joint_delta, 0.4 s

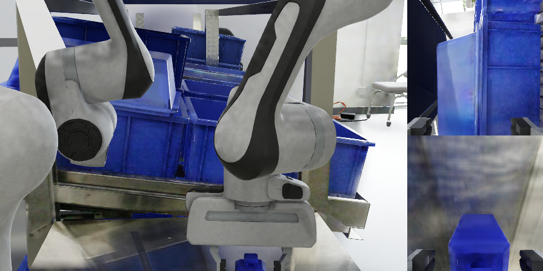R joints 66 -6 -15 -168 20 156 85, 188 -56 71, -19 3 -98, -13 -99 -1, 77. L joints -24 -5 9 -157 161 117 -27, 503 209 268, 100 2 -2, -2 15 -99, 78. Camera -470 73 451, 97 -8 -24, -8 -100 0

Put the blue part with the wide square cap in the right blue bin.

R513529501501532526478499 L500500500500500500500501
